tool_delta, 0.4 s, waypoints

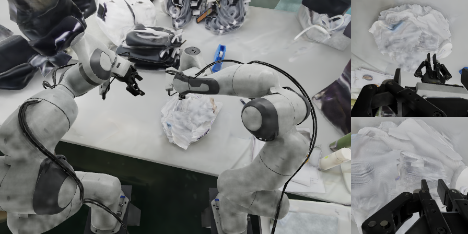R 38 931 676, -12 99 1, 1 -1 100, 20. L -147 733 586, 51 86 10, -20 0 98, 87. Camera 1104, 1 87 50, 100 -1 0

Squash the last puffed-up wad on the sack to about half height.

R475478414496507470558 L500500500500500500501
